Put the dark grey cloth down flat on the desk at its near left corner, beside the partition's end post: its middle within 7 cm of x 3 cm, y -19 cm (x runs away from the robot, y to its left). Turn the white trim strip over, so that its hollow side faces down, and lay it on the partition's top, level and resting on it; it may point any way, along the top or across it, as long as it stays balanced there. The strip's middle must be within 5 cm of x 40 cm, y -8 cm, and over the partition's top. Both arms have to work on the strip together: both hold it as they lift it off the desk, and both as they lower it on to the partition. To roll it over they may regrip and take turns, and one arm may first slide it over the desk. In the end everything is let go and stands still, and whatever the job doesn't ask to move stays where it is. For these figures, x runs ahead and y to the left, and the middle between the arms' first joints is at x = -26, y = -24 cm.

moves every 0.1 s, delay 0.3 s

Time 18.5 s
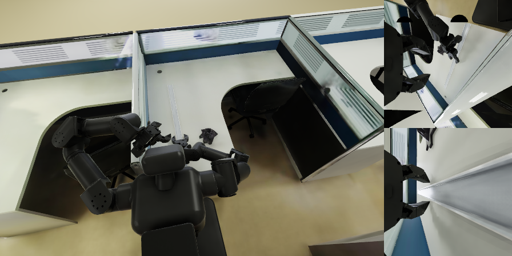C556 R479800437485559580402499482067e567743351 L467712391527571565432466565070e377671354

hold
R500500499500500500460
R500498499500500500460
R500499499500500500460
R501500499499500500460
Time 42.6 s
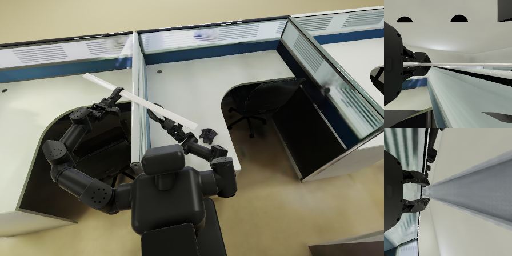C556 R439716440431441542552501586046e540745361 L388714477536501593500600499008e358693337

R501505500 L500504500
R501505500 L501505500
R500505501 L500504500
R500505501 L500504500
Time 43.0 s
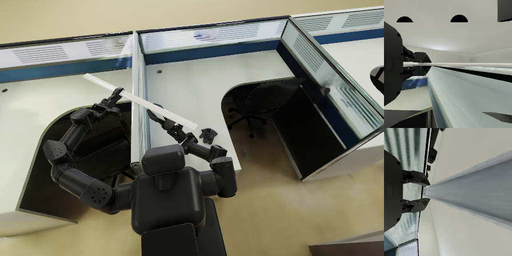C556 R439717440431441542552501586046e539745361 L388715477536500593500600500008e358693337

R500500500 L500500500
hold
hold
hold
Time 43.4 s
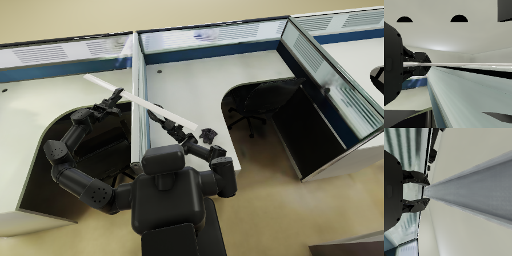C556 R439718440431441542552501586046e538745360 L388715477536500593500600500008e358694337

R500501500501500500540 L500500500500500500540
R500501500501500500540 L500500500500500500540
R500500501500500500540 L500500500500500500540
R500499500500500501540 L500501500500500500533
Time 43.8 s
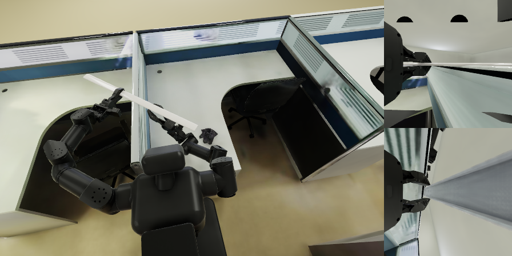C556 R439718439431441542552501586048e539745360 L388715477536500593500600500013e358693337

R500499500500500501528 L500501500500500500521
R500500500500500500518 L500501500500500500512
R501500500500500500507
hold
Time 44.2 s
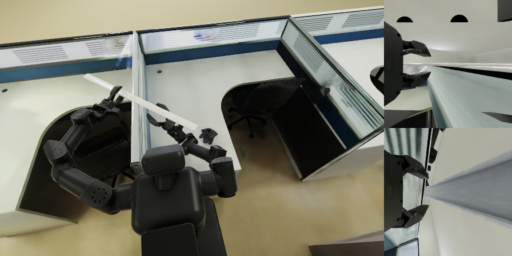C556 R439718440431441542552501586095e538745360 L388715477536500593500600500057e358693337

hold
hold
hold
hold
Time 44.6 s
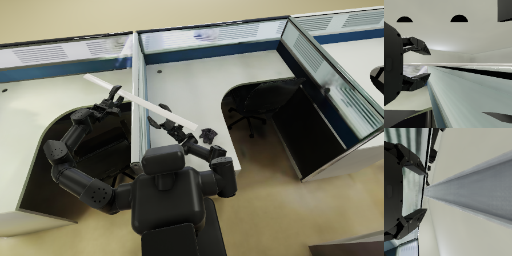C556 R439718440431441542552501586108e538745360 L388715477536500593500600500065e358693336

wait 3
L497500494e496500495
L490501480e488499481
L482501465e480498465
L482499456e478498456
L488497458e482499457
L495497470e489499470
L500496487e496499487
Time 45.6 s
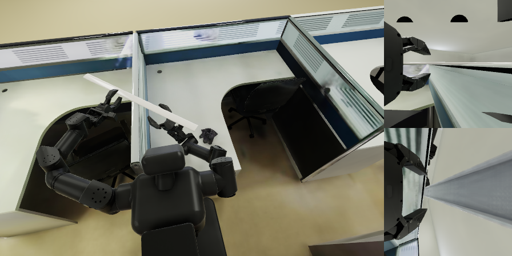C556 R439718440431441542552501586108e538745360 L382716465535500594500600500065e353693326

L501498497
hold
hold
hold
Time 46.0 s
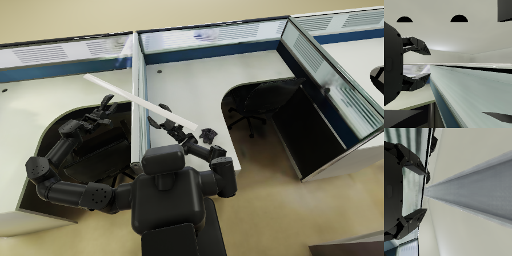C556 R439718440431441542552501586108e539745360 L381716457536500593500600500065e349693317

R502502503499501500500e501501499
R509510511495503499500e506503496
R519522520490506499500e513506491
R531533528485508498500e520508487
R540545532481510497500e527509482
R551552533479513497500e531509478
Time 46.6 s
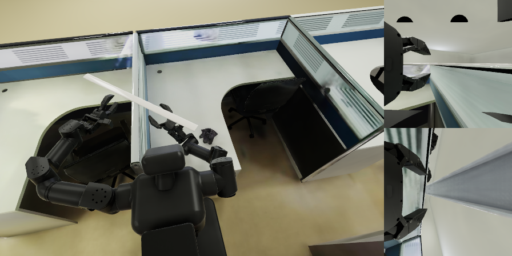C556 R443722444433444549555507583108e542746358 L381716457536500593500600500065e349693317

R559560529477514495500e535508474
R565564522476514493500e540506470
R571566514476514492500e542502468
R573565504477513490500e542498467
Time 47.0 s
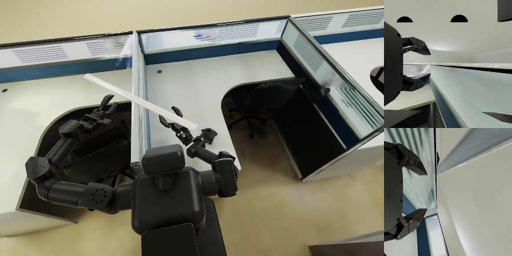C556 R459740456440463571567524570108e551749351 L381716457536500593500600500065e349693317

R573561494478512488500e543493466
R571553486479511486500e542489467
R566545478481508485500e540485469
R560536472483506484500e538481472
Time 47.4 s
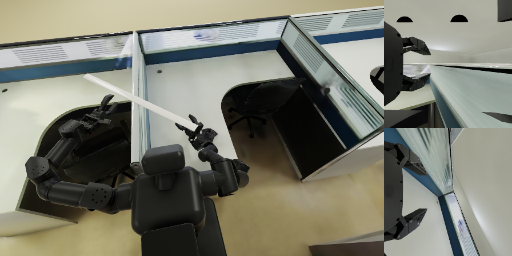C556 R491770461456503590585534541108e570748338 L381716457536500593500600500065e349693317

R554530469485505483500e534479476
R545521468487503483500e530478480
R538515468489502484500e526478484
R531508472492500486500e522479488
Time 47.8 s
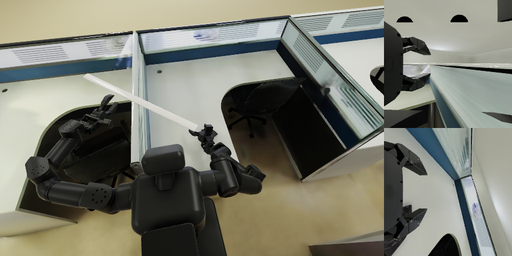C556 R513786453468532589594524525108e583743327 L381716457536500593500600500065e349693317

R523506476493499488500e517482491
R517503482495499491500e512487494
R509500489498499494500e507492496
R504500496e503497499
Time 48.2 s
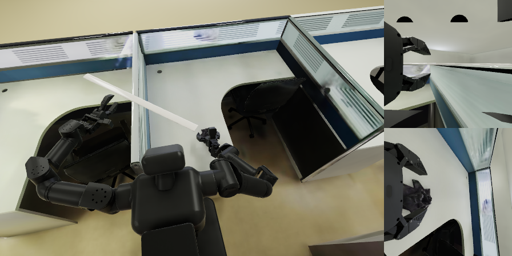C556 R529792439480552583598505520108e593735321 L381716457536500593500600500065e349693317

hold
hold
hold
hold
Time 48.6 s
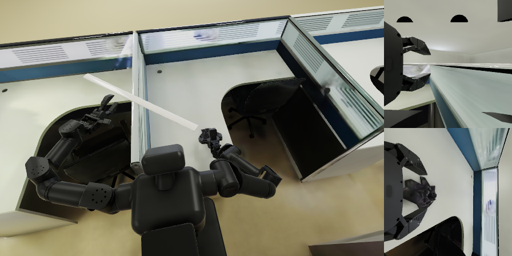C556 R532792437482555582598500521108e595732320 L381716457536500593500600500065e349693317

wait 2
R500500500500500500460
R500500499500500500460
R500502499500500500460
R500504500500500500460
R501505500499500501460
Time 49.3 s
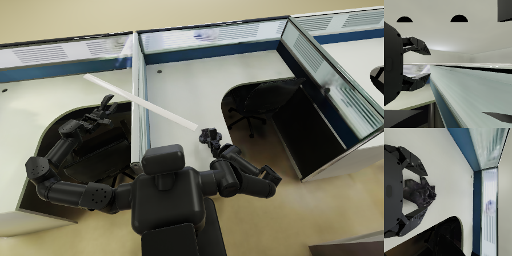C556 R532792437482555582598500521096e596732320 L381716457536500593500600500065e349693317

R500505500500501501460
R501504500500501500472
R500506499499500500486
R500506499499500500495
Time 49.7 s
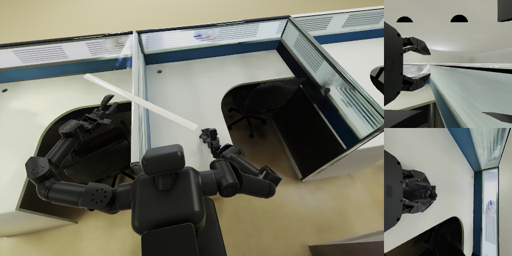C556 R532793437482554582598500521035e595732320 L381716457536500593500600500065e349693317

R500505499
R500504498
R501503498
R501503498
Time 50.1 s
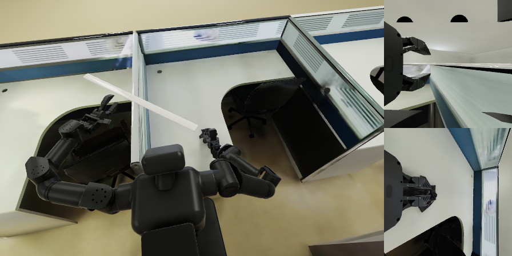C556 R532794437483554582598500521022e595733320 L381716457536500593500600500065e349693317

R501504498
R501503498
R501503499
R500503499
R500502499
R500502499
R494502498500498500500e500501500
R478502493500492500500e498502500
R454502485500484501500e496505501
R434501475500478501500e494507502
R421501465500473501500e492509503
R414500455500468501500e490510504
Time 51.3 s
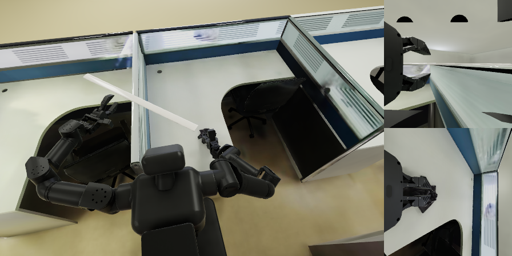C556 R523794435473554580595500532021e594734320 L381716457536500593500600500065e349693317

R415500445499466500500e489510505
R421499438499467499500e489511506
R429499433499468498500e488510506
R439499433499469498500e488510506
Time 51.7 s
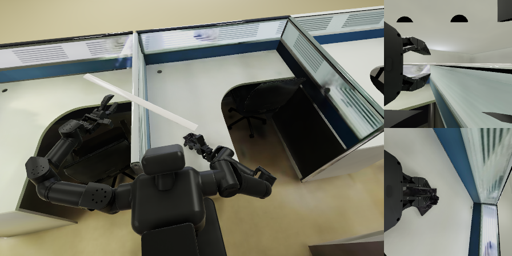C556 R490795417442554561572500569021e590738321 L381716457536500593500600500065e349693317

R451498437499472497500e489509506
R464498445499476497500e490507506
R474497454499480498500e492506505
R483498467500486498500e494504504
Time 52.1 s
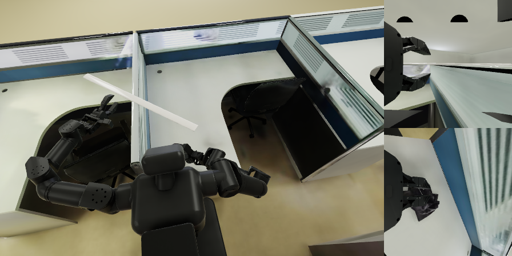C556 R465795390424558529535499594021e586742323 L381716457536500593500600500065e349693317

R490498481501492499500e496503503
R495497493501496500500e498501502
R498497499
R499498501
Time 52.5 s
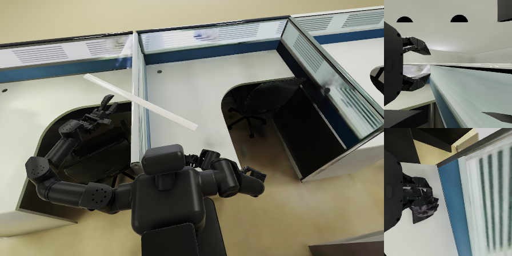C556 R458795376421560512515500599021e583744325 L381716457536500593500600500065e349693317

R499498501
R499498501
R499498501
R499498501
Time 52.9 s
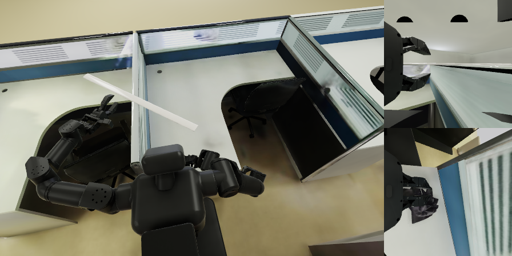C556 R457795374421560510513500599021e583744325 L381716457536500593500600500065e349693317

hold
hold
R503484500
R506469499
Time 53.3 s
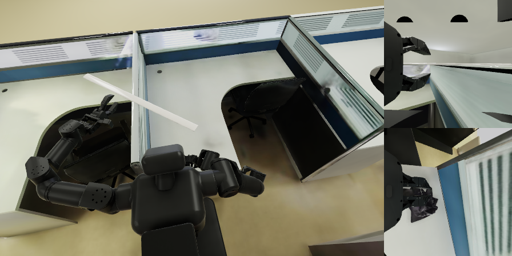C556 R457795375421560511513499599021e583744325 L381716457536500593500600500065e349693317

R511464501501501500540
R516467501501501500540
R511481501500500500540
R505494502500500500540
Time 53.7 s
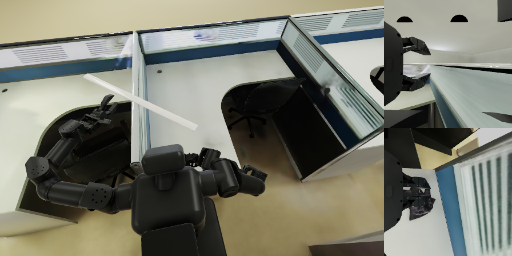C556 R459786374421560510513500599030e585742326 L381716457536500593500600500065e349693317

R501500501500500500540
R501500501500500500536
R501501501500500500523
R501501501500500500511
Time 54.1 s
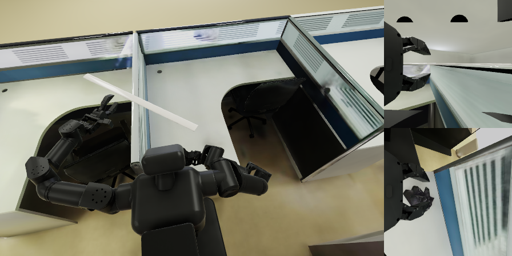C556 R462781374421560510513500599085e588739326 L381716457536500593500600500065e349693317

hold
hold
hold
hold
